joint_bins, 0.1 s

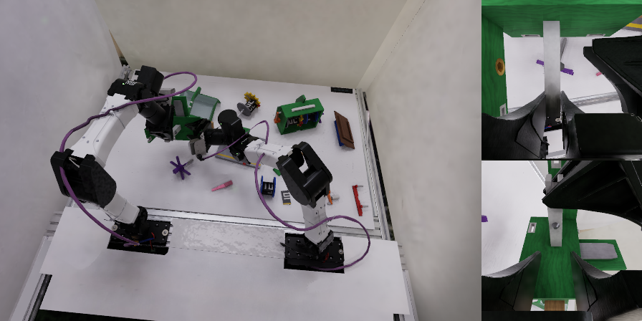R joints 46 116 74 30 -40 -69, 329 174 174, 3 99 -17, 49 13 86, 40. L joints -10 90 87 -71 7 -10, 292 231 192, 26 -17 -95, -3 -99 16, 18. Camera -161 -50 922, 47 3 -88, 10 -99 2

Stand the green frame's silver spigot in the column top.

128 128 128 128 128 128 116 128 128 128 128 128 128 0
